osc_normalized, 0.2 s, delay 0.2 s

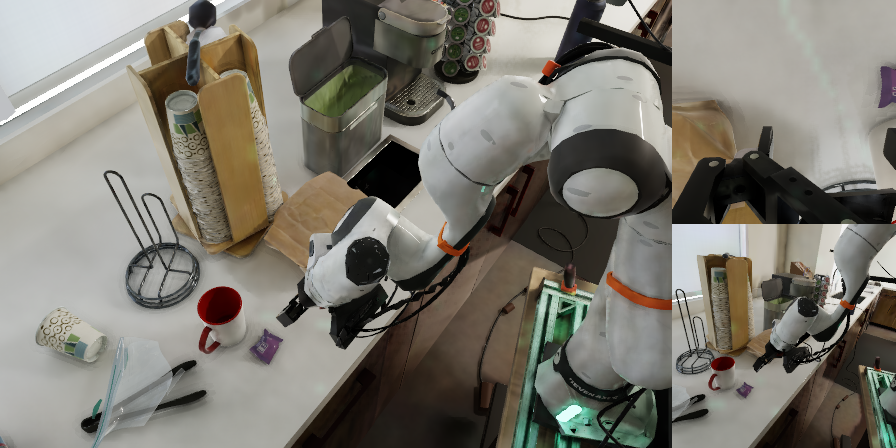R 553 55 84, 45 -15 -88, 29 96 -1, 81. Camera 278 530 1026, 23 -57 -79, -93 -38 0

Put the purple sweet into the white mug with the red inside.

[0.008, 0.073, -0.024, 0.009, 0.015, 0.034, -0.84]
